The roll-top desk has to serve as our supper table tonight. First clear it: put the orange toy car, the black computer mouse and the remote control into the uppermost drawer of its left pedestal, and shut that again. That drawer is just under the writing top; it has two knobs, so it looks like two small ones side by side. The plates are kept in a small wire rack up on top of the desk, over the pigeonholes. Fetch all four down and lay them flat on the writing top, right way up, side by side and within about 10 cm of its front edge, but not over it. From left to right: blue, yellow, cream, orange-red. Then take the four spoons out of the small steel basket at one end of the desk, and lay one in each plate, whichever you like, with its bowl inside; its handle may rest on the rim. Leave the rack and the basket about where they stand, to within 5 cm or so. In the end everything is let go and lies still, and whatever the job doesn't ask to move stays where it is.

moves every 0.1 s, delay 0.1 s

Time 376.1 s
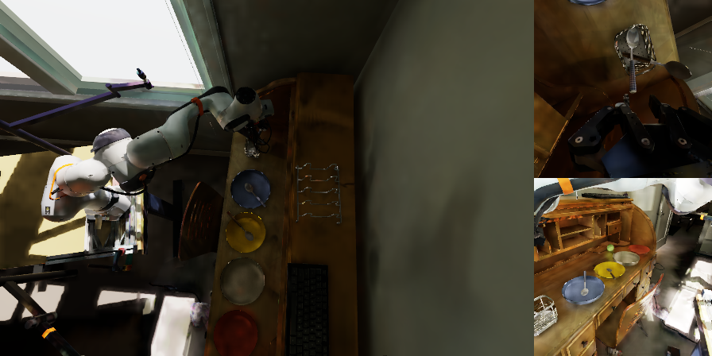C574 R489767393509598516416499555035e380691320

hold
hold
hold
hold
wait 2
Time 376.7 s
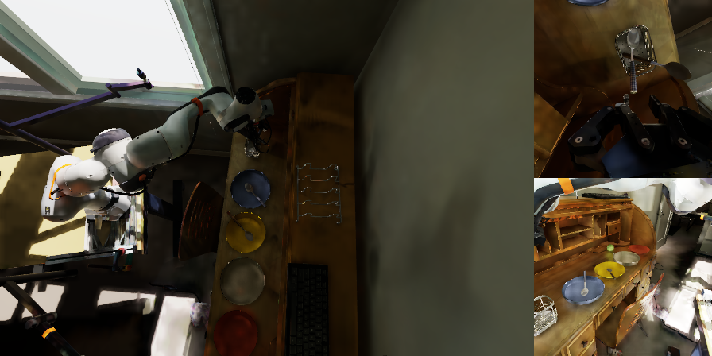C574 R489767392509598516416499555035e380690319

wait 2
R500515499501500499500
R499530497502501498500
R499539496503502497500
R500541498502502498500
R502536501501502499500
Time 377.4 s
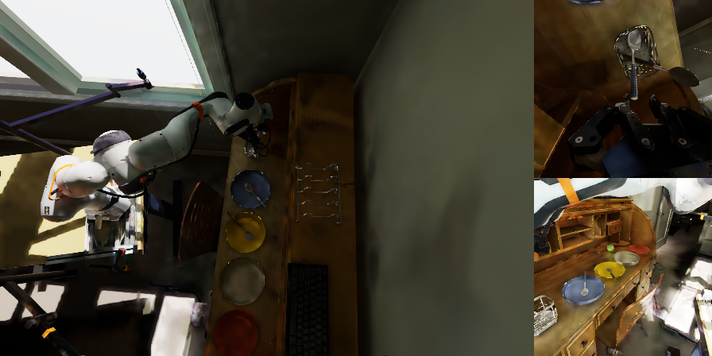C574 R488775391510598518416499554035e381691318

R504529505501503499500
R507524507501503499500
R508521507501503498500
R509519506501503498500
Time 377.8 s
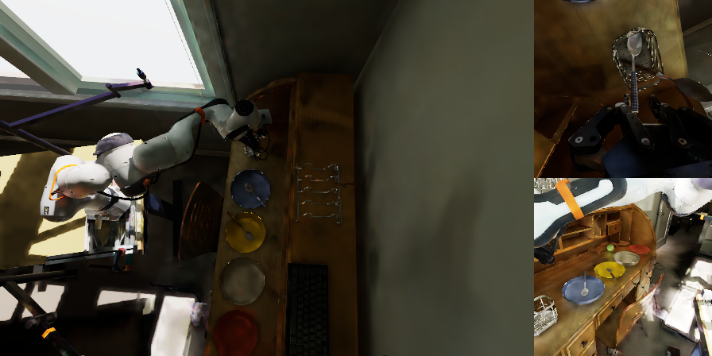C574 R487782391510598518416498554035e382693317

R509517507500503498500
R509516507500503499500
R509515507500503499500
R510515507500503498500
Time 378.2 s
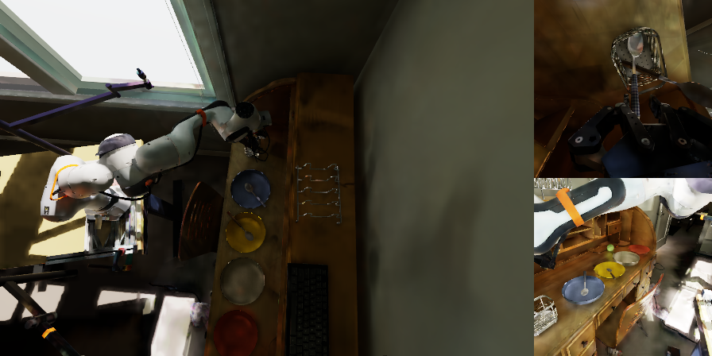C574 R487786392510598518416498554035e382694317

R512513506500503498500
R512510506501503498500
R512508506501504498500
R512506505501504498500
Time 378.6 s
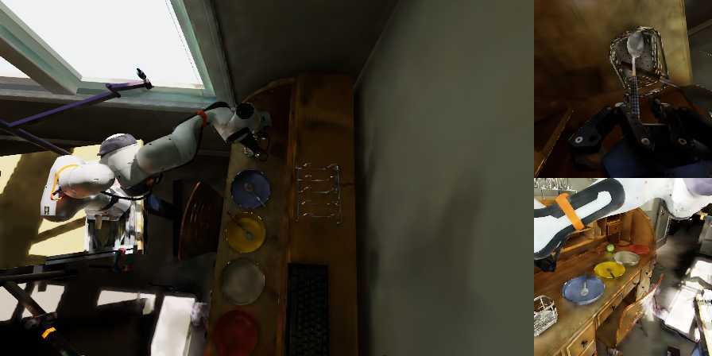C574 R487787392510598518416499554035e383695317

R511505505500503499500
R511505505500503499500
R510505505500503499500
R507503504
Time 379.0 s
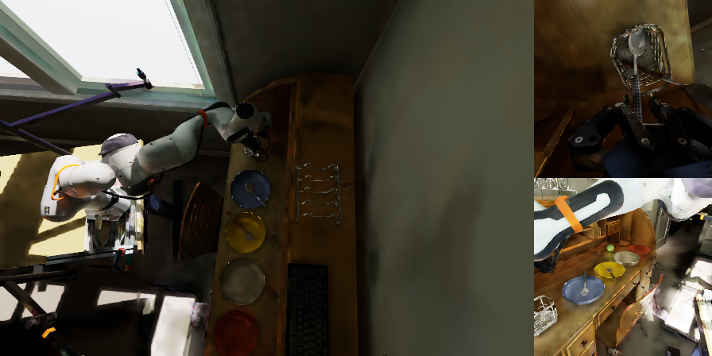C574 R489788393511598518417499555035e383697318

R505501502
R503499500
R501498498
R500499498
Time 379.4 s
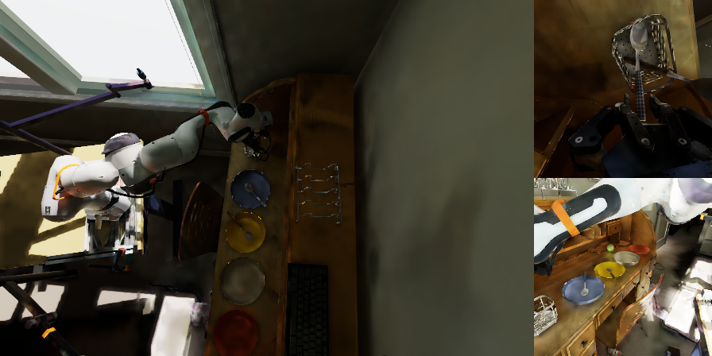C574 R490789394512598518417500556035e383698320

R498499498
R497500499
R497500499
R497500499
R497500499
R497500499
R497500499
R497500499
R497500499
R498500499
R498499499
R499499499
hold
R499498499
R499499499500500500466
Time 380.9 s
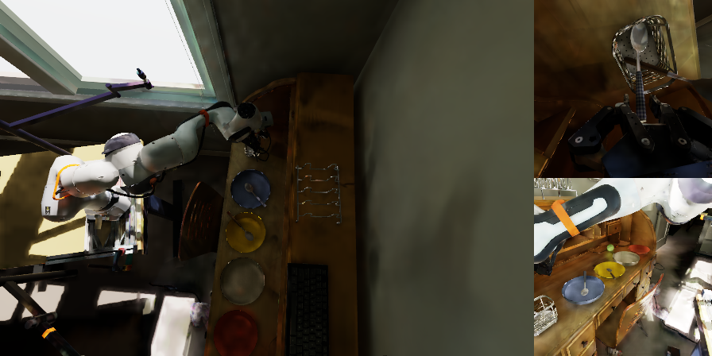C574 R490789394512598518417500556035e383699320

R499499499500500500466
R499499499500500500468
R500499499500500500477
R501491503500500500486
